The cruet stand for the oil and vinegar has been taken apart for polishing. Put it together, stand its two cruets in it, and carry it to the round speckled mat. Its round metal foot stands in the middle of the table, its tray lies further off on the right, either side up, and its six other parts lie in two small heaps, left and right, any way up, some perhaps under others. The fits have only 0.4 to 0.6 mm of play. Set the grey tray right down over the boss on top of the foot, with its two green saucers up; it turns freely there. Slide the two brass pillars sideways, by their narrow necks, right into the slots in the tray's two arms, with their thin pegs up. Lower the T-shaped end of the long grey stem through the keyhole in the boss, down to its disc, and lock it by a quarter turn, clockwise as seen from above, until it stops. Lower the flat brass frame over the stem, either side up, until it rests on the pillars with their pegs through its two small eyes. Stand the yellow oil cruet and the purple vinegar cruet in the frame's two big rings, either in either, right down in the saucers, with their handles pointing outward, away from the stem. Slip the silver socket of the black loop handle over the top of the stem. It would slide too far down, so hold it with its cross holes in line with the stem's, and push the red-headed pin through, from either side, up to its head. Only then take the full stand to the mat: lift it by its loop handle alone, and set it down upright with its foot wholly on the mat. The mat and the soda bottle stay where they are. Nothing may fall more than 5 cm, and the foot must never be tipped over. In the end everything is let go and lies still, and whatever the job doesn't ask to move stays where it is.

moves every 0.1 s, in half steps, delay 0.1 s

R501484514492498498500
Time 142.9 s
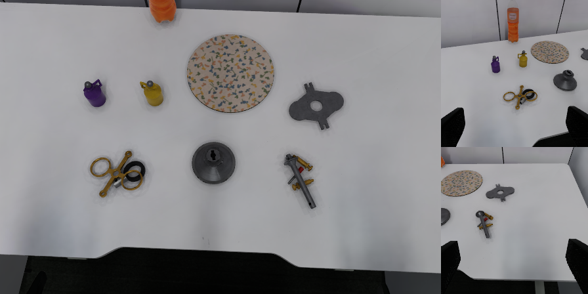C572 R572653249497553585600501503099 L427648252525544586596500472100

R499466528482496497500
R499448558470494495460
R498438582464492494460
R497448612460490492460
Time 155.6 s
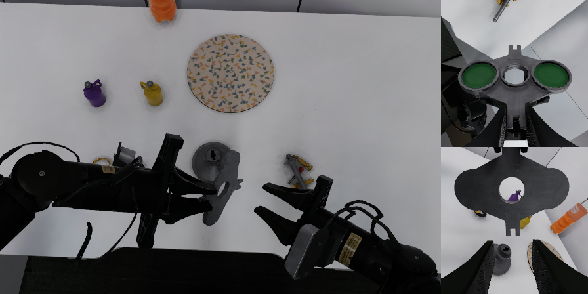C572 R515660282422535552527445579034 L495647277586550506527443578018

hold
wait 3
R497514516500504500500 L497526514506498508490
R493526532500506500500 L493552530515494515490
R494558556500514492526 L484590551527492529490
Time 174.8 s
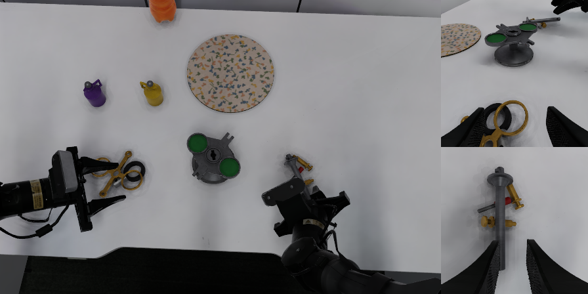C572 R546704293521578559579450537024 L448704296588541523525501403059

L502500494
L500500496
hold
R502522506
R503546512
R503556514
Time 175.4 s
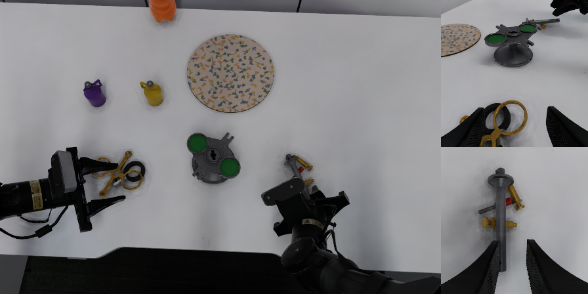C572 R545705294521577560579451536024 L448704296589540523525501403059

R505554514
R507542512
R506532510
R506518508
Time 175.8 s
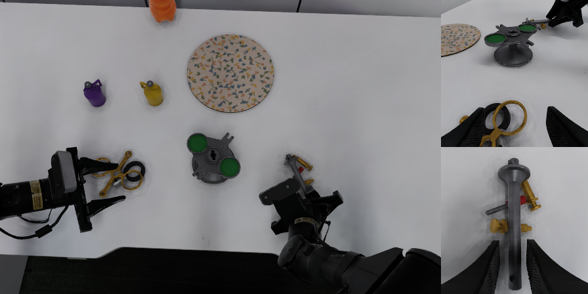C572 R545714296520578559579451538024 L448704296589540523525501403059

R506510506
R508504504502500498477
R508502504502500498477
R508504502500500496490
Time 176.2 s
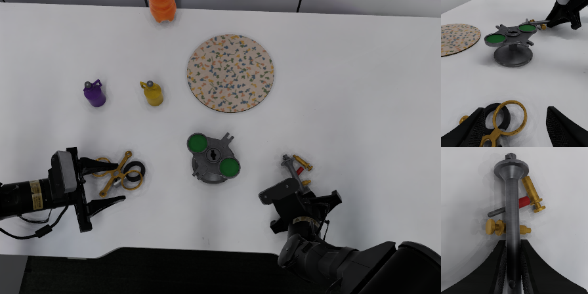C572 R545715296519578560579452537012 L448704296589540523525501403059

R510504500500500496490
R510504500500500496490
R508490500
R506478498
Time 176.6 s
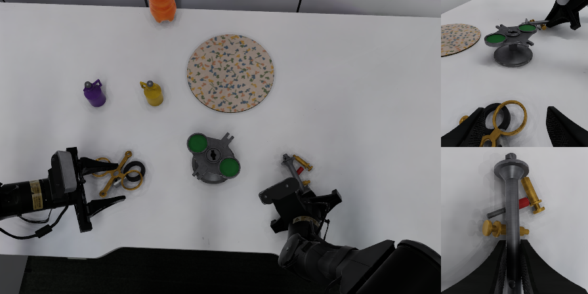C572 R545715297520577560579451537012 L448704296589540523525501403059

R504462498
R502452498
R500454498
R498460498
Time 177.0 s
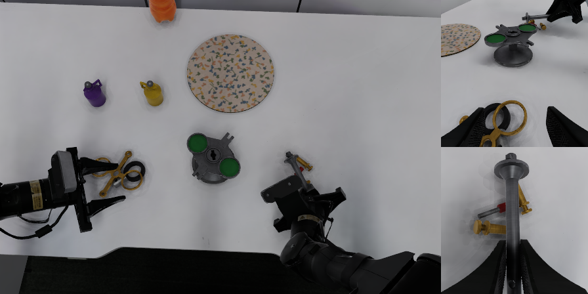C572 R546710296521577560578449538012 L448704296589540523525501403059

R496472500
R494482500
R492490502
R490492502
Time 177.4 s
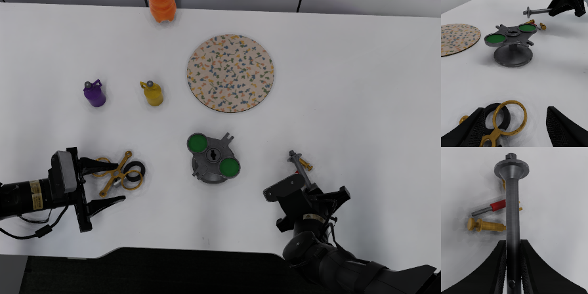C572 R547706296522577559577449538012 L448704296589540523525501403059

R492492502
R492492502
R492494502
R494496502
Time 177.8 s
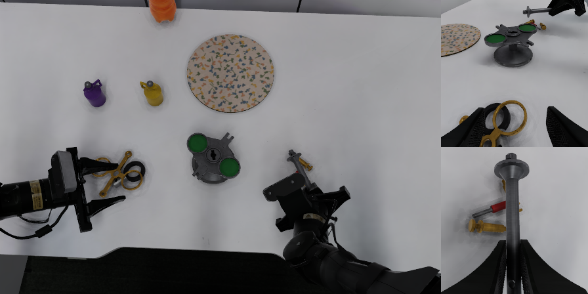C572 R547706296521577560578450538012 L448704296589540523525501403059

hold
hold
hold
hold
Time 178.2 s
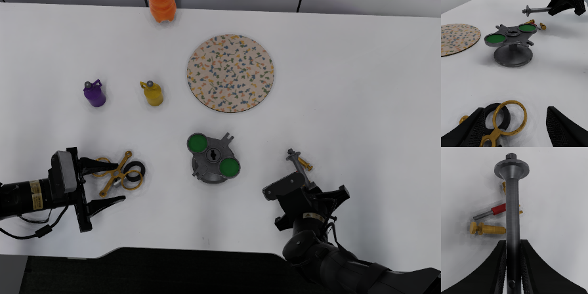C572 R546705296521577560578450537012 L448704296589540523525501403059

R470492509502492508490
R441482517503482516490
R399468524505464524490
R367456526507450528490
R349450517507436526490
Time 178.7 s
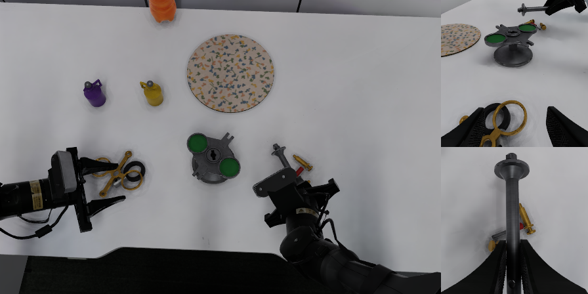C572 R536702300507578562579457545012 L448704296589540523525501403059

R342446507507432522490
R343444487507424516490
R345442473507420512490
R358448454506416502490
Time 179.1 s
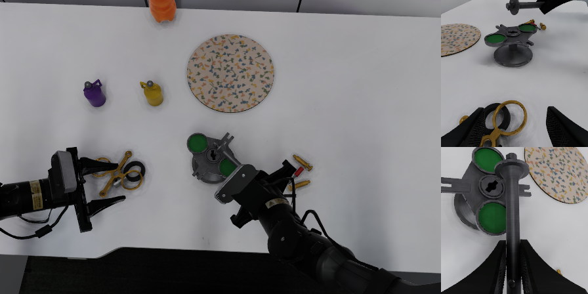C572 R510694301473574561561464571012 L448704296589540523525501403059

R371454442506412494490
R397466432507414482490
R419476430511414473490
R447490434514418461490
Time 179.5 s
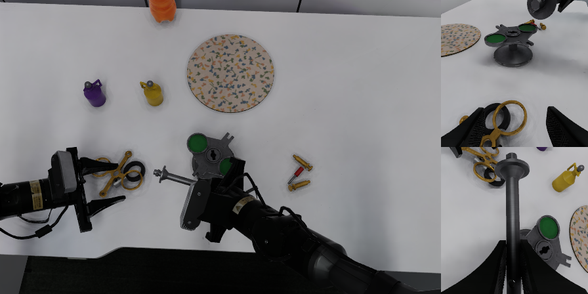C572 R488686292449574544521461590012 L448704296589540523525501403059

R469500441516420453490
R498510460520430445490
R517518473523436441490
R534522497527446435490
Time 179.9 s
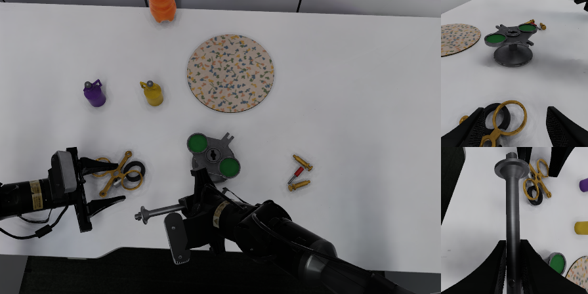C572 R481685283452583529470454583012 L448704296589540523525501403059

R545522514533452430490
R554514538539460428490
R557506556543464428490
R555490572547470428490
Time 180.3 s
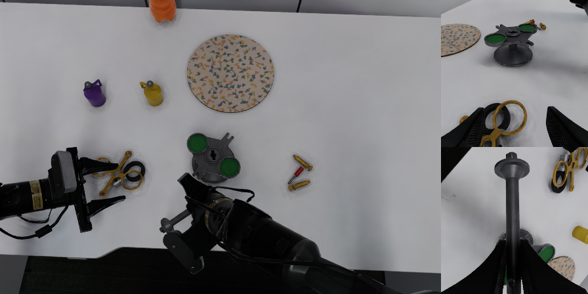C572 R487687284477591535432459561012 L448704296589540523525501403059

R552478582551474430490
R544464590557476431490
R534454595561478435490
R516448591563478439490
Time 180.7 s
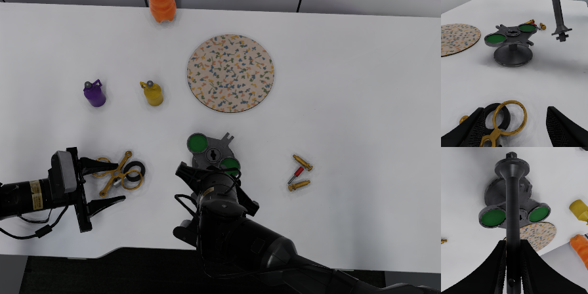C572 R495684297502581558411475537012 L448704296589540523525501403059

R502444586563478441490
R489464567552478450490
R480486551540478458490
R483514529525486475490
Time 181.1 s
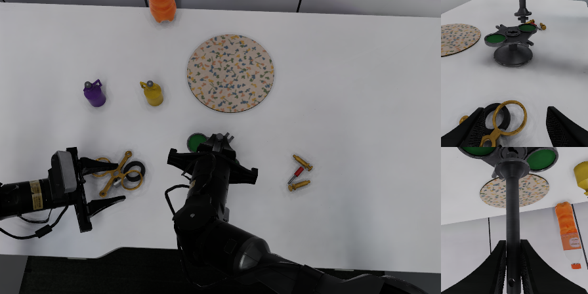C572 R495678310513557581402495519012 L448704296589540523525501403059

R489534515513494485490
R494528504506498494490
R500520500504500496490
R504510500
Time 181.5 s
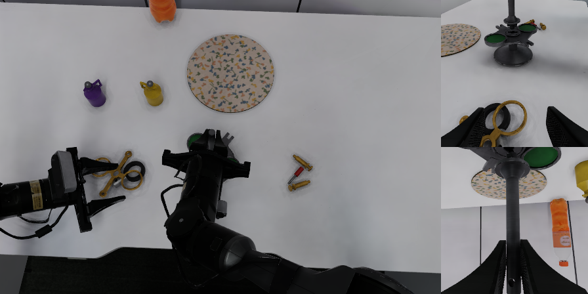C572 R493681313513550586401500515012 L448704296589540523525501403059

R504510498
R504510498502498494490
R504510498502498494490
R504508498
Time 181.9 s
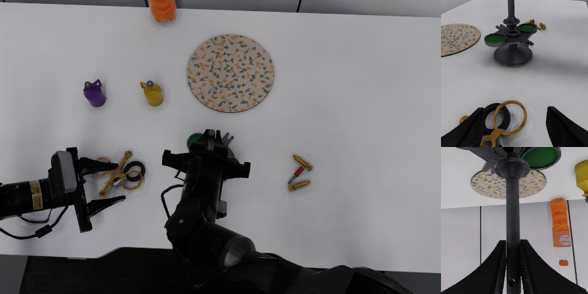C572 R493682313513549586401500515012 L448704296589540523525501403059

R502504500
hold
hold
hold
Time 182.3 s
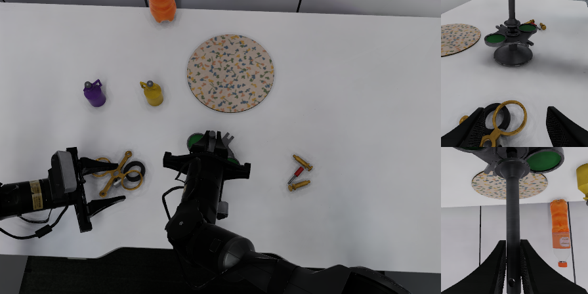C572 R493683312513549586401502514012 L448704296589540523525501403059

hold
R500504500
R500508498
R500510498
R500510496
R500510496
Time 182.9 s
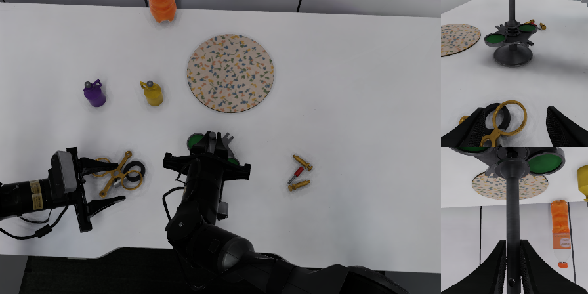C572 R494684312514549586401502514012 L448704296589540523525501403059

R500510496
R500510498
R500508498
R500506498
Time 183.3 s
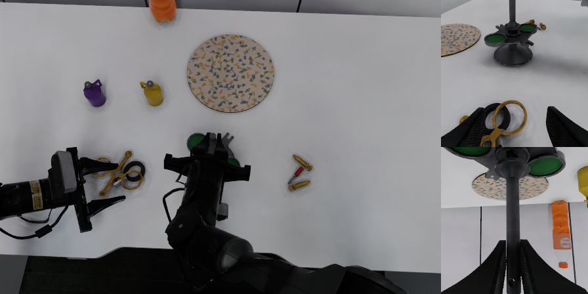C572 R494684312514548587401502514012 L448704296589540523525501403059

R500506498
R498506498
R498504498
R500504498
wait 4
R500508498
R500514496
R500518496
R500522494
R500516496
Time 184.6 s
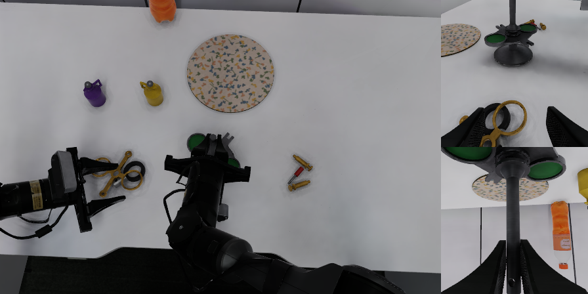C572 R494686312514548587401501515012 L448704296589540523525501403059

R498510496
R498508496
R498508496
R500506496
R500506496
R500506496
R498506496
R500506498
R500504498
R500504498
R500504498
R500504498
R500504498
R500504498
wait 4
R500502498498500500540
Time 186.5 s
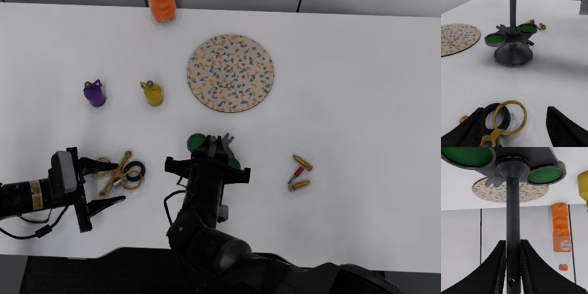C572 R494687312513548587401502514012 L448704296589540523525501403059

R500502498498500500540
R500498502500500500529
R501480512506502502509
R501476514506502502500
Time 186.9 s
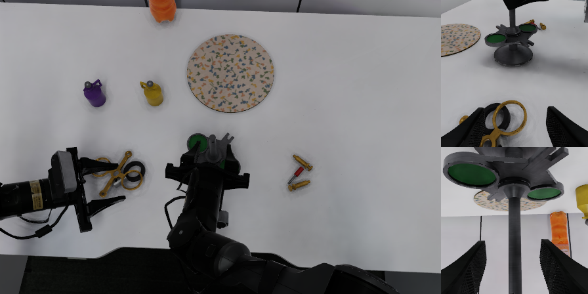C572 R493691309513551585401503513050 L448704296589540523525501403059

R501478512506502502500
R501480512
R500482506496512510500
R500486502487524519500
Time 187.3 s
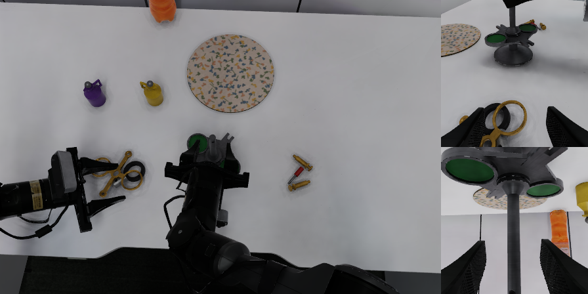C572 R493690310513550585401502514050 L448704296589540523525501403059

R500494496477534529500
R504502492469538533500
R504508490466538536500
R504508490464538536500
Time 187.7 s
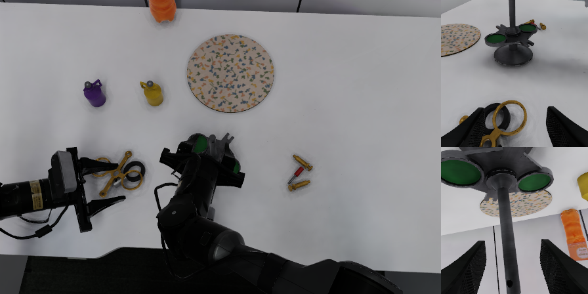C572 R492687311519561577405490531050 L448704296589540523525501403059

R502508492464536538500
R500506492464536538500
R498508492462534538500
R496508492462532540500
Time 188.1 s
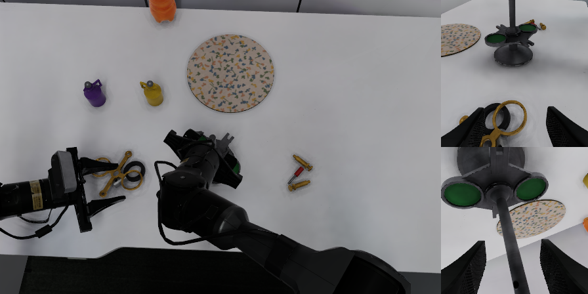C572 R492687311519578559418480553050 L448704296589540523525501403059

R496512494462532540500
R494512494462530540500
R494512494460530540500
R492516494460528540500
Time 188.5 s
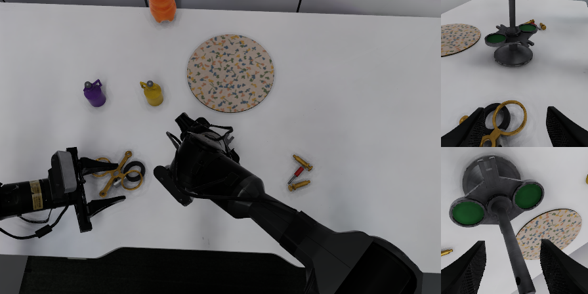C572 R493687311510592539434477571050 L448704296589540523525501403059

R490518494458528542500
R488518495460528542500
R488518495460526542500
R486518495460526542500
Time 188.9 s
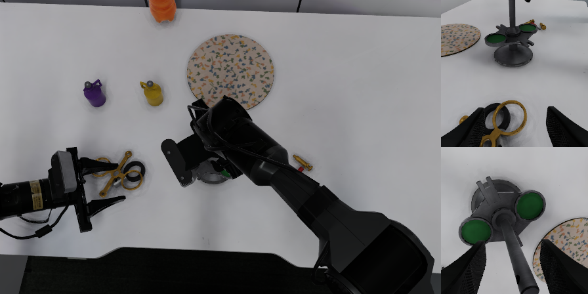C572 R493689311494598518452482586050 L448704296589540523525501403059

R484516497460526544500
R482516497460526544500
R482514497464524540500
R482512497469520533500
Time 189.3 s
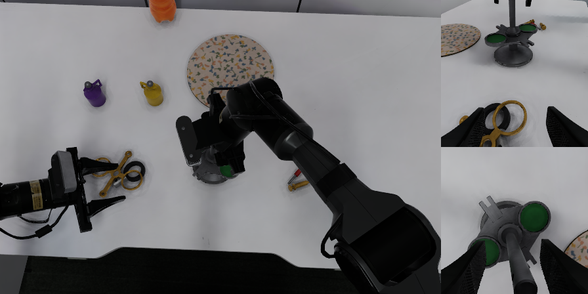C572 R493691312474596499468492595050 L448704296589540523525501403059

R486508497481514523500
R490506496489506513500
R494506496494504506500
R494508494494502502500
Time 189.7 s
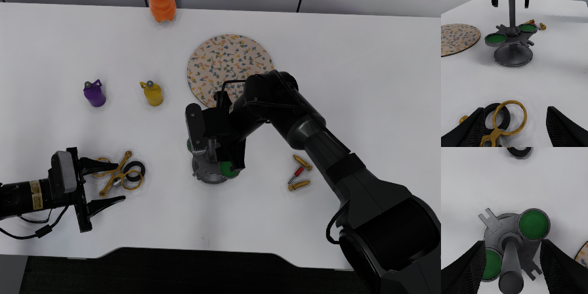C572 R492691312463593493476498597050 L448704296589540523525501403059

R494508494
R494508496
R496506498
R496502498
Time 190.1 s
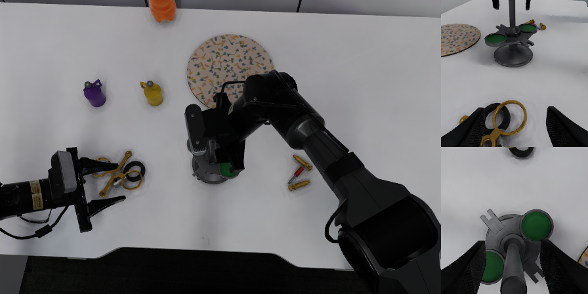C572 R492692312463592491476500597050 L448704296589540523525501403059

hold
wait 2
R504500502
R508500504
R506500504500500500460
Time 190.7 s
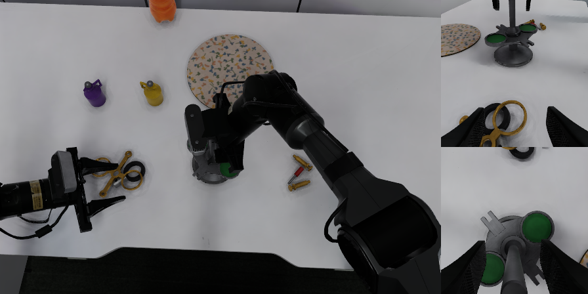C572 R491692312462592491476500597050 L448704296589540523525501403059

R506500502500500500460
R504500500500500500466
R502500500500498500485
R502500500500498500490
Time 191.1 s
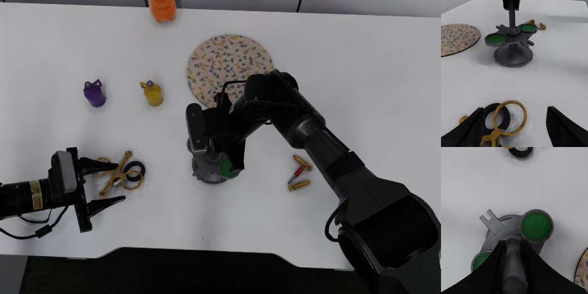C572 R492692312462592491477500597012 L448704296589540523525501403059

R502500498500498500490
R502500500500498500490
R502502500500506500490
R502504500500514500490
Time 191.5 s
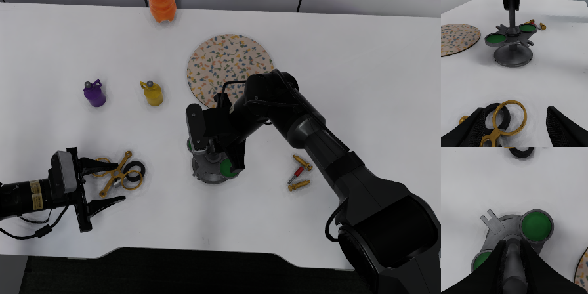C572 R492692312462592490476500597012 L448704296589540523525501403059

R500506502500534500490
R502506500498550500490
R502506502498562500490
R504506504500564498490
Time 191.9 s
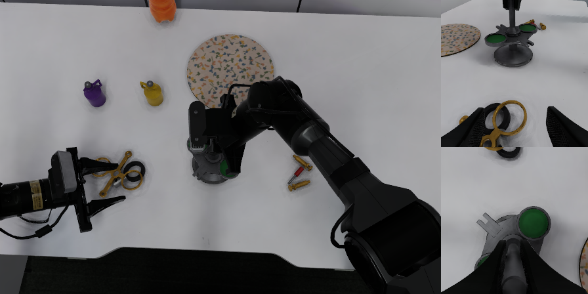C572 R492692313460591497494501600012 L448704296589540523525501403059

R504506502500562498490
R502506502500560498490
R504506502500556498490
R504506500500552498490
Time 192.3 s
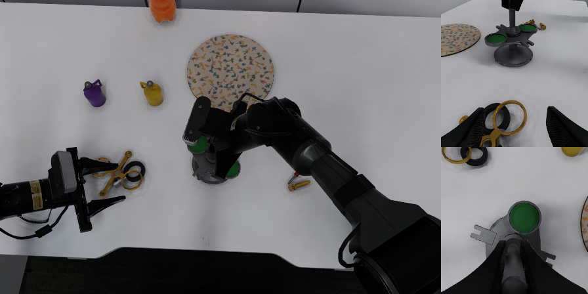C572 R494692314461592511529501596012 L448704296589540523525501403059

R504506500500548498490
R504506500500546498490
R504506500500544498490
R504506500500542498490
